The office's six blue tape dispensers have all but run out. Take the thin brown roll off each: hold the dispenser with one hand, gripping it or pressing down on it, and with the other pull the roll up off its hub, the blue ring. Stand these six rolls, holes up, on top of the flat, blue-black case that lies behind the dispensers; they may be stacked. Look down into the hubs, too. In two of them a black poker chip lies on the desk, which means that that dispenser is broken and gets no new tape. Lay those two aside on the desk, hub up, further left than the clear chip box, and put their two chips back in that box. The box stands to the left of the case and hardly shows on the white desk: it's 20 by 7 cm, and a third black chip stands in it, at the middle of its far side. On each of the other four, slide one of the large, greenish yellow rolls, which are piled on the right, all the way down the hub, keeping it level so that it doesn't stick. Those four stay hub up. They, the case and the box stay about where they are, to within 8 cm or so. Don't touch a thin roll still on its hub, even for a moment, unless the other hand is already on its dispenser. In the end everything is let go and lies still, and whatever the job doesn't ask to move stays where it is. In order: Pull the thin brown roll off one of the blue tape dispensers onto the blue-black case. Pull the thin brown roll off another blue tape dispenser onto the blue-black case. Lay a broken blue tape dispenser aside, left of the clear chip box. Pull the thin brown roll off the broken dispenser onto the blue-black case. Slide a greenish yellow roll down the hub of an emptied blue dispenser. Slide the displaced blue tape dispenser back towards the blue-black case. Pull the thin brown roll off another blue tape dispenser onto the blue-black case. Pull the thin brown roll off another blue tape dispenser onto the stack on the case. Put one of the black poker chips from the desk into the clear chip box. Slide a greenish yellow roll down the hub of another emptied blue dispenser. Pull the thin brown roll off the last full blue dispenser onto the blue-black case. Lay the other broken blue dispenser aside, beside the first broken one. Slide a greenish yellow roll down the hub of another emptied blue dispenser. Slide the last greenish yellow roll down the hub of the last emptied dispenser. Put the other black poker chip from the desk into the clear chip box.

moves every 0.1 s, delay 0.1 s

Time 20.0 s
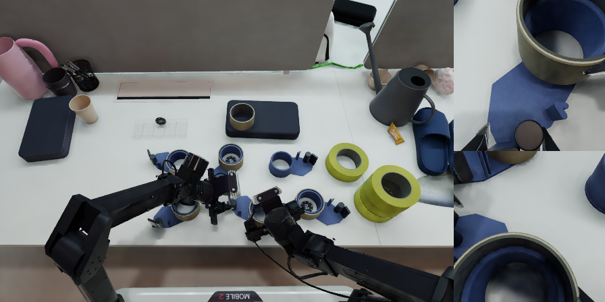C559 R519696317473568569592498539085 L499704325570571505509498400039

R505462513499501500490 L499502500
R512468527499502500490
R525484546499505498490 L499501500500499501521
R529497558499505498490 L499501500500499501521
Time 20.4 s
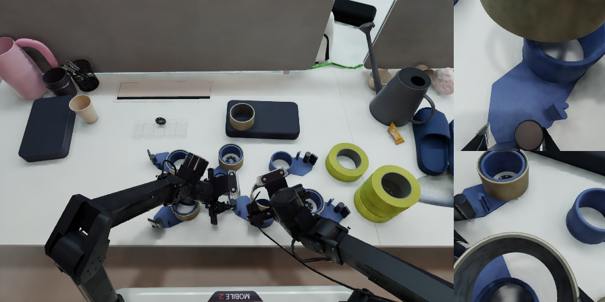C559 R523683328474567569594500535085 L499704325569572506509499400041

R530502565499505498490 L500500499500500500517
R528498567501504500490 L506492497499502496500
R527496567502504500490 L503482497499502495500
R528496567502504500490 L499474498499502496500
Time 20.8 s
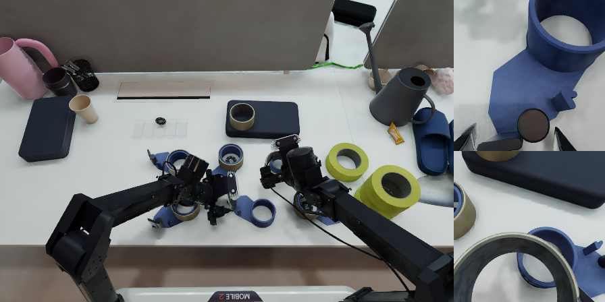C559 R534684353481569570596499527085 L497706325567574506510499401058

R527497565501504500490 L492464500500499497500
R527497563501505500490 L486460501500497498500
R521499549500504500490 L481465506500488496496
R517501537500503500490 L478473512500479495500
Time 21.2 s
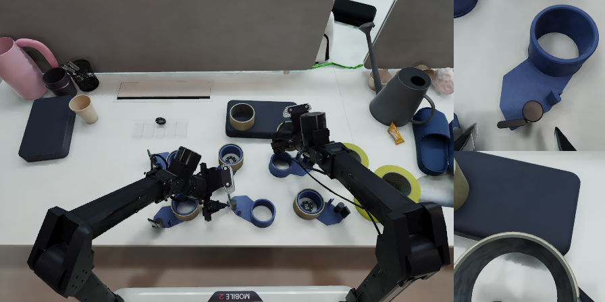C559 R545683378487568572598499519085 L493692326569572511515500401057

R508501518 L476480517500474495492
R502500506 L476480521501472495494
L478481520502473495493
L480482519503475495495
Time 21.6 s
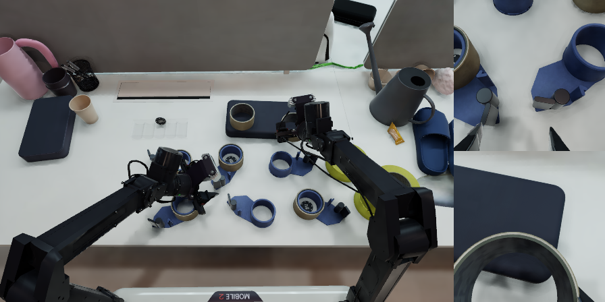C559 R547684383487568572598499518085 L483686331565568534546499411048

L485486515502480496495
L488488513502485497500
L494492507502491498500
L497495504501496498500
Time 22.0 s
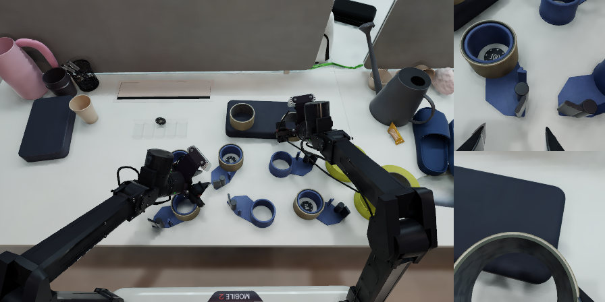C559 R546684383487568572598499518085 L478683335559566547563500422044

L500496503
L501496502
L501496501
L501496501
L502496501
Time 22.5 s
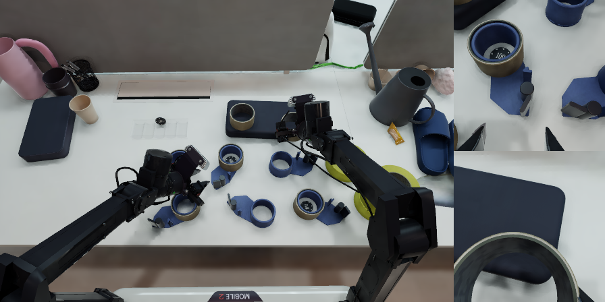C559 R546683383487568572598499518085 L478683335558566547564499423044

L501497501
L501498501
hold
hold
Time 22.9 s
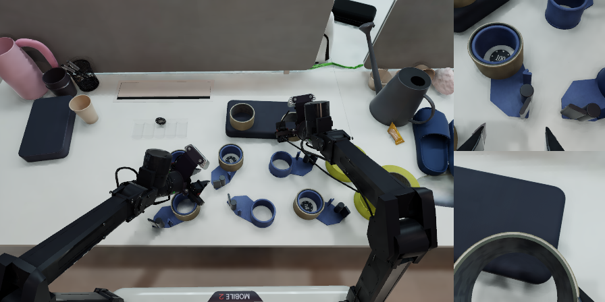C559 R546683383487568572598499518085 L478682336559565548564499423044

hold
R498502509 L507510503501499500500
R495505519 L514520507
R492509530 L522536511500497501500
R490510536 L525544514499496501500
R492513531 L521539514500496501500
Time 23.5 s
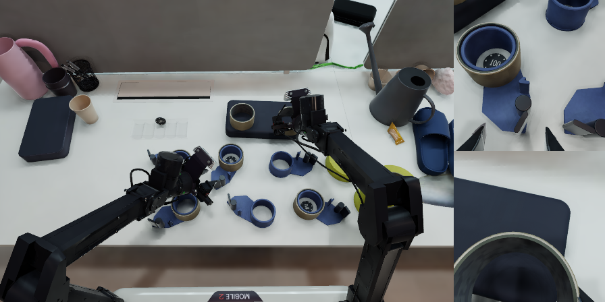C559 R543686393487568572598499519085 L486693339558565548565499424044

R494516523 L515531514501497501500
R497516511 L511524513
R499514504 L510521511
R499506501501500500514 L505512507501499500464
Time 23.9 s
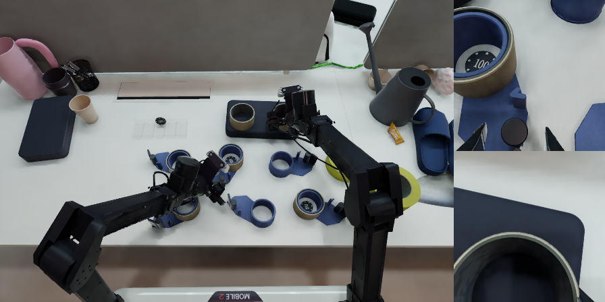C559 R542692399487569571598499519085 L491703343557565550566499425044

R500502501 L501505504501499500464
L499502502500499501478
L499503501500499501490
L499503501500499501490
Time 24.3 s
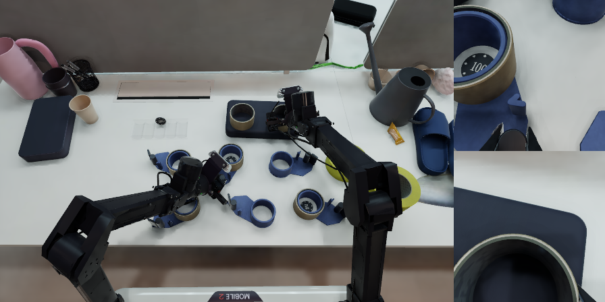C559 R542693399487568572598499519087 L492704344558565550566499425019

L498503501500499501490
R501494492 L498503500
R503487484 L499502500
R500476476500495500500 L499502500
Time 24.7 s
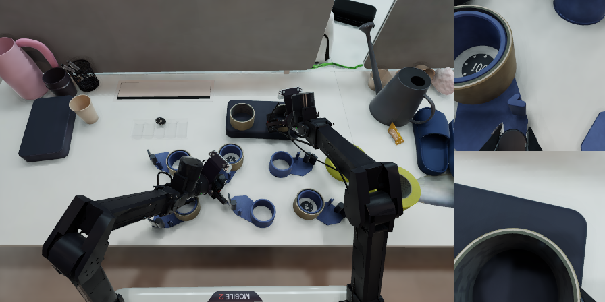C559 R542692396487569571598499519087 L492704344557565550566499425019

R496470472501490500500 L499502500
R488478472500481500500 L499502500
R483486474499474500500 L499502500
R480493476499471500500 L499502499
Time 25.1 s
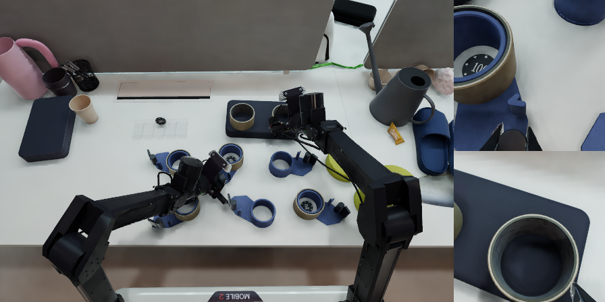C559 R539683387472568568592500538087 L492704344557565551567499425019

R479495475499470499500 L499502499
R478496475500469499500 L499502499
R477496475500469500500
R477495475500469500500
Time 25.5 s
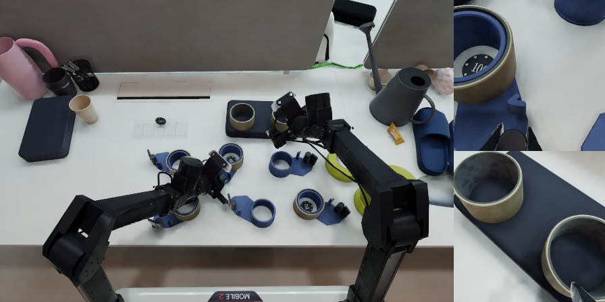C559 R531682378449568553572500569087 L492704344557565551567499425019

R477498475500469500500 L499502499
R478503473499468500500
R478503472498468500500
R479502473498471501500
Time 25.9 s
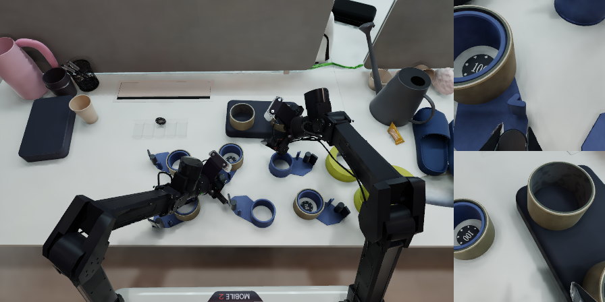C559 R524681370433568531541499591087 L492704344557565551567499425019

R480502474498473501500
R484502479498479501500
R489501483498485501500
R494500488498492501500
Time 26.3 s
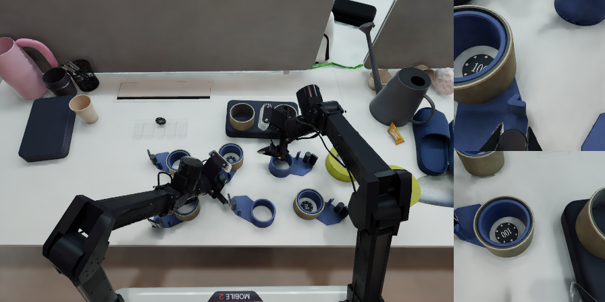C559 R518682363428568512516500599087 L492704344557564551567499425019

R497499492498496502500
R498499495498498502500
R498498496
R498499496
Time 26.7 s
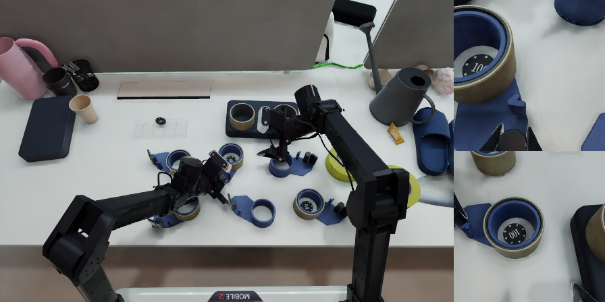C559 R518682362427568510513499599087 L492704344557564551567499425019

R498498496
R499499497
hold
hold
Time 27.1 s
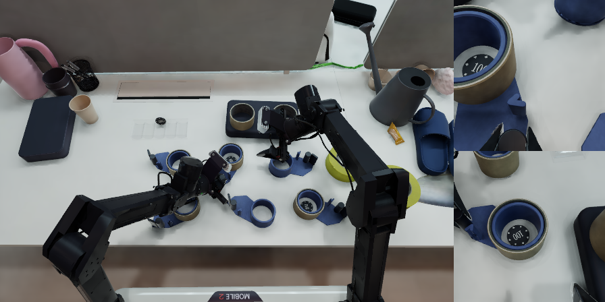C559 R518681361426567509513501599087 L492704344557564551567499425019

hold
hold
R493508500
R487517501
R478528502
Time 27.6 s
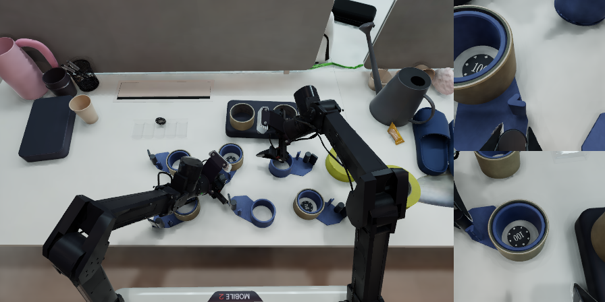C559 R515684361426567508512501599087 L492704344557564551567499425019

R474534504
R472537506
R473537506
R474530506
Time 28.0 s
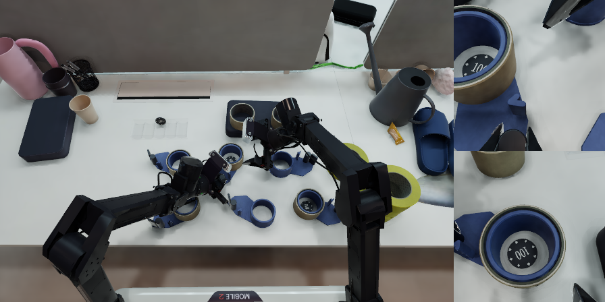C559 R505697361426567506511502599087 L492704344557564551567499425019

R475523507
R479512507
R482508504
R489502502
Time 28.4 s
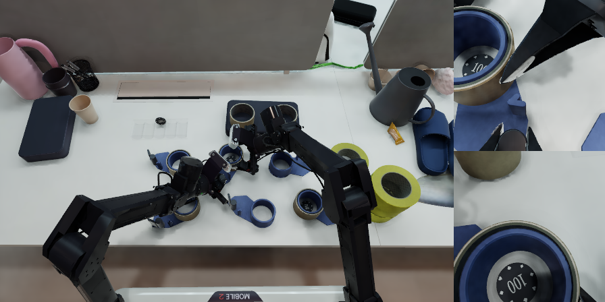C559 R497703363426567508512501599087 L492704344557564551567500425019

R495501501
R499501501500501499483
R500501501500501499483
R500501499500501499487
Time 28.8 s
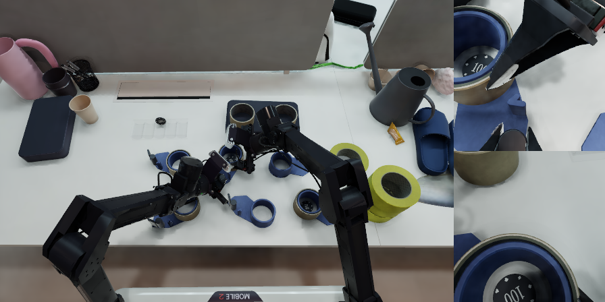C559 R495703363426567509512500599084 L492704344557564551567500425019

R500501499500501499487
R500501499500501499487
R500489499
R500477499
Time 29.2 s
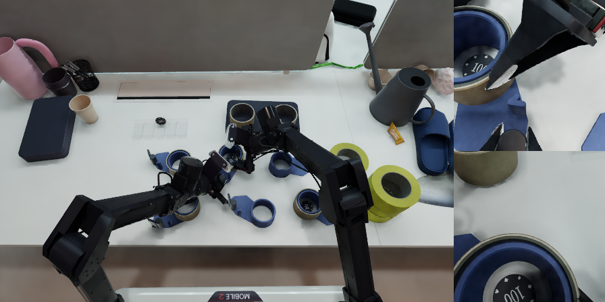C559 R495703363427568509513500599084 L492704344557564551567500425019

R500463499
R500453499
R509452502500506502490
R518455506500512502490
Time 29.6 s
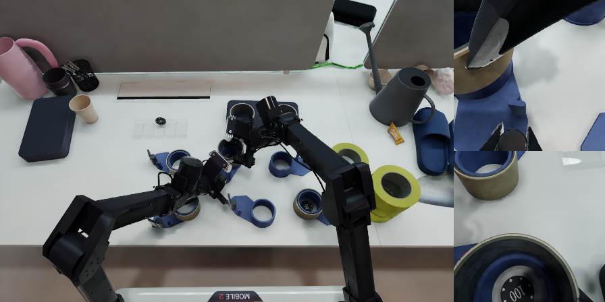C559 R496690363428569510515501599084 L492704344557564551566500425019

R532467513501522501490 L500488500
R543480517501530500490 L500476500
R547486521502534500490 L500461500
R546483523503534501490 L504448504503501497490
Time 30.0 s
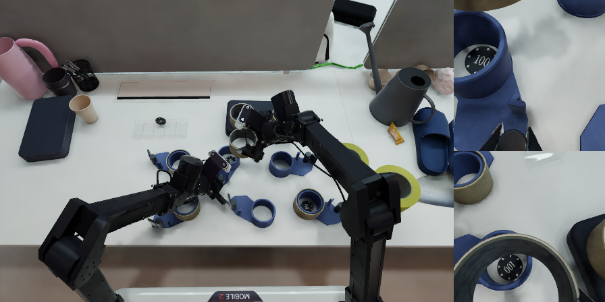C559 R509682366436570531545503589084 L489702342553570548567500426019

R546481524504534501490 L488445503505498494490
R547482523504534501490 L469451500506494493490
R547483522504534501490 L449468495506491494490
R548482521503534501490 L441478493506490495490
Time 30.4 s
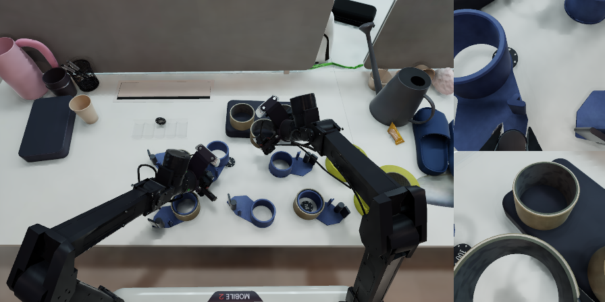C559 R525679374454570555577501563084 L476691339548570552574500433019

R547482520503533500490 L439481492506491495490
R547482519503532500490 L438481494507491495490
R539485516504527500490 L438481494508491496490
R532485514504522500490 L438481494508491496490
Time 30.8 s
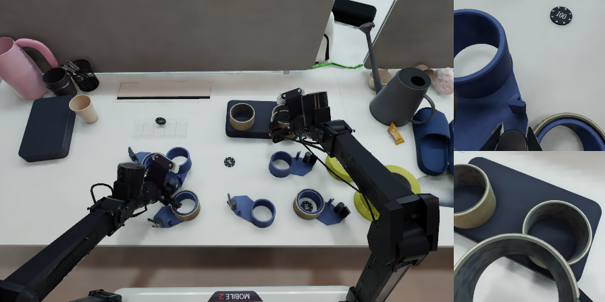C559 R540676380479571567595499530084 L449691333539570559584498447019

R519486510504512500490 L437483494508492497490
R510488507504506500490 L436485493508492497490
R506492505503503500490 L438491492508493498490
R504492505503502500490 L438495493508493499490
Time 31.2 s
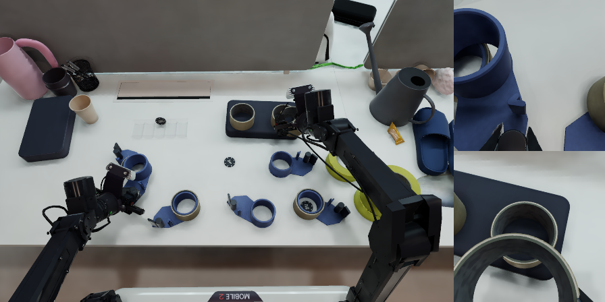C559 R544674381485570570598500521084 L422691327529569566593497462019

R504492504503501500490 L440498494508494500490
R504492504503501500490 L442502494506494500490
R503492504503501500490 L456501497506496501490
R502493504 L466498500506497503490
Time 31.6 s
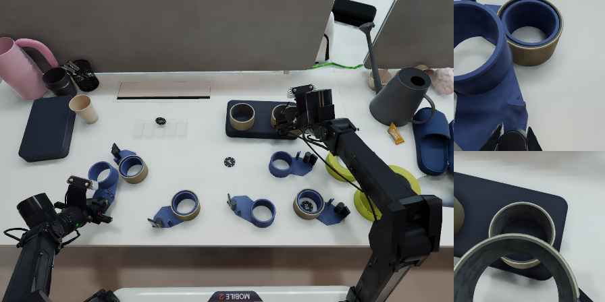C559 R545674382486570570598500520084 L400696321521569569597494476019

R501495502 L483488508509501503490
R501498501 L493483512510503502490
L499481514510504502490
L499481513510504502490
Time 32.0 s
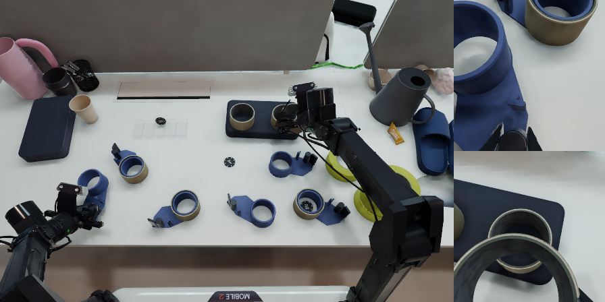C559 R545672382486568572598499520084 L397698319520570569597495477019

L499482513510504502490
L499482513510504502490
L499486510507503502490
L499491506504501502490
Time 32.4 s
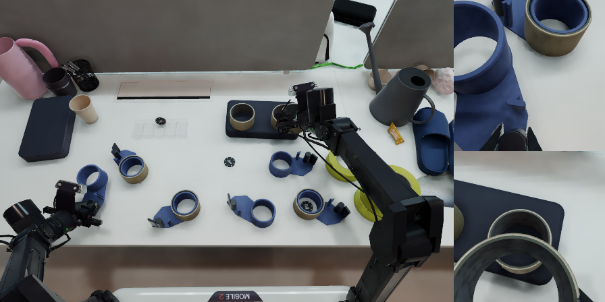C559 R545672382486568572598499520084 L396694322521566572597498474019

L500496503
L500498501
hold
hold
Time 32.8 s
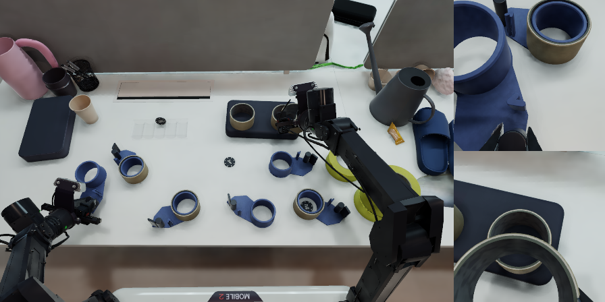C559 R545672382486568572598499520084 L396693323520564574596500474019

hold
R498503509
R496505519
R494509531 L500509500496500500490
R493512538 L500518499493500501490
R494516532 L499526499491500503490
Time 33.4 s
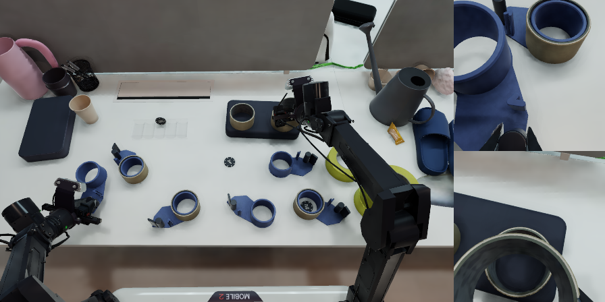C559 R543674394486567573598499520084 L396696323521567571596498474019

R495519522 L497527499491499504490
R497518510 L497522499494499504490
R498516504 L496517499497499503490
R499509501500500500514 L497509500499500502526
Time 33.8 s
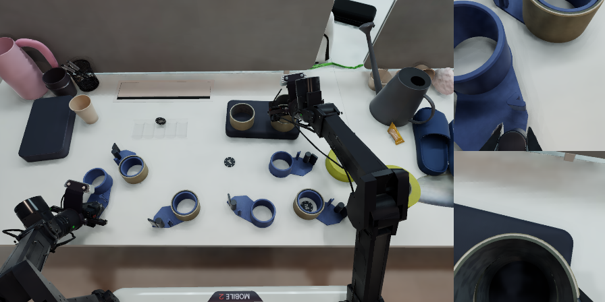C559 R542680399486568572598499520084 L397703322520572566596498473019

R499506501500500500505 L497505500499500502526
R499504500 L497502500499499502518
R499504500 L498503499
R500505499 L498503499
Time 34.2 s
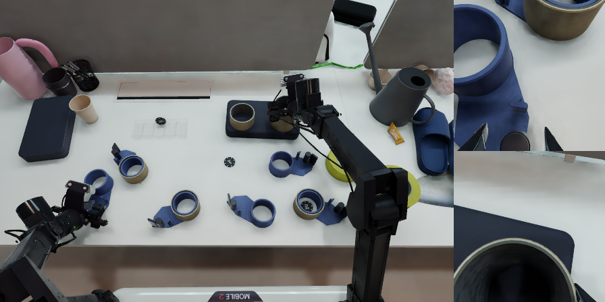C559 R541680399486567573598499520087 L397704323520572567596499473043

R500504499 L498503498
R500504499 L499503498
R501495491 L498492495
R503487483 L498481492
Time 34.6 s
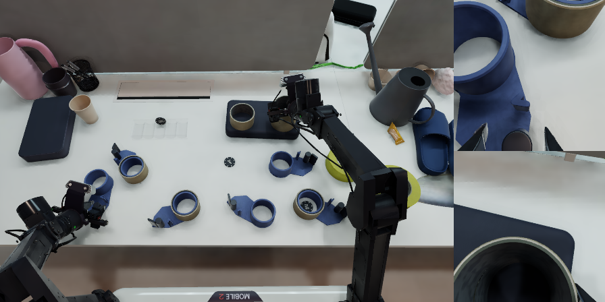C559 R542682398486568572598499520087 L396704322518573566597499474043

R512476470499500500500 L498467495498498500500
R519470462 L501461499496497500500
R533476454498499499494 L507465521490490501500
R542484450496498499494 L513472541483482501500
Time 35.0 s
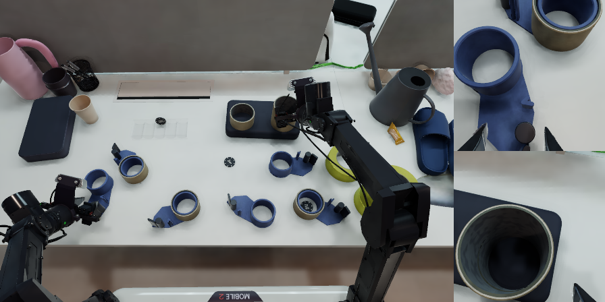C559 R549673385487569571598499519085 L396690324514576563597501478043

R547488447495498499492 L515476553480477501500
R546488446496498499495 L512477552479474501500
R544488446496497500493 L511480547480475500500
R543489446496497500495 L510481542481476499500
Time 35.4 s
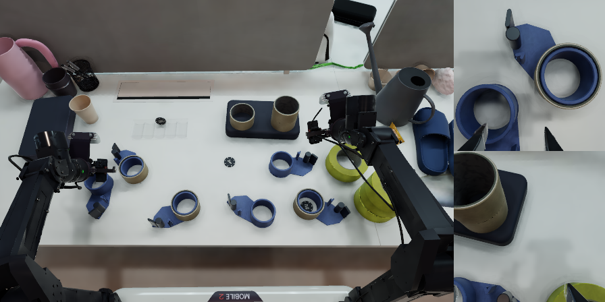C559 R568667366488573568598499519076 L402680347499589545600500502043

R543490445495496500492 L508486530484480498500
R542491445495496499495 L506490520487485498500
R542491445495496500493 L501495506492491499500
R541491444495496500495 L499499499496495501500
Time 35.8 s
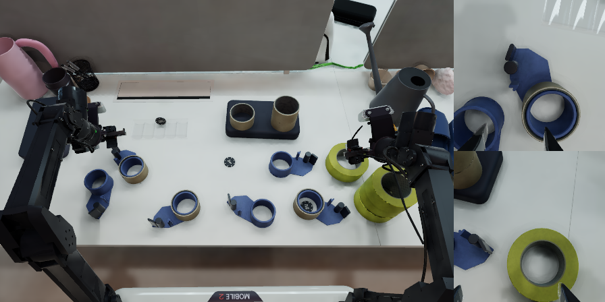C559 R588663346488576564598499519067 L405675358495595531598499519043

R540491444495496500492 L498500496498498501500
R539490445495495500495 L498499498
R538489447496495501493 L499499499
R536490449496494501495
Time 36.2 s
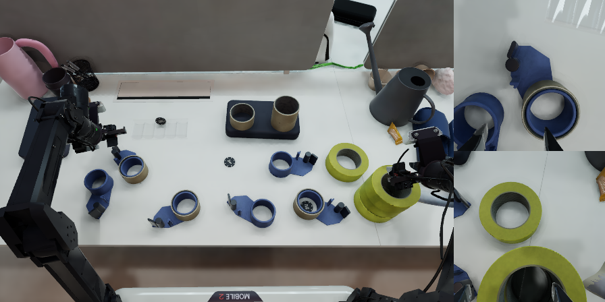C559 R607659326489579560598498520058 L405675357494595530598499521043

R527492458497494502494
R520493465498495502500
R507495481499496502500
R498497493500497502500
